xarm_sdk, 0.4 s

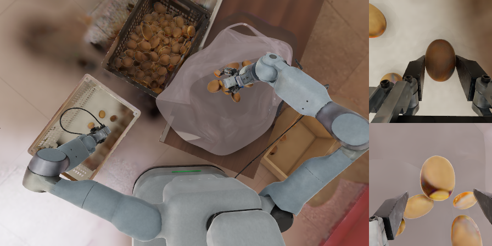R 486 -159 361, -4 29 -95, 91 41 9, 78. L 258 458 35, 18 -10 -98, -85 -51 -11, 34. Camera 308 200 1468, -1 -15 -99, -2 -99 15
right.set_servo_cartesian([486.3, -158.8, 361.4, 174.7, -16.5, 116.1])
right.set_gripper_position(658)
left.set_servo_cartesian([257.7, 457.7, 35.1, -173.7, -10.0, -59.9])
left.set_gripper_position(282)

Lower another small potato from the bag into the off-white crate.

right.set_servo_cartesian([486.7, -156.8, 355.3, 174.6, -16.6, 116.1])
right.set_gripper_position(665)
left.set_servo_cartesian([259.0, 457.1, 34.7, -173.8, -10.1, -60.0])
left.set_gripper_position(418)
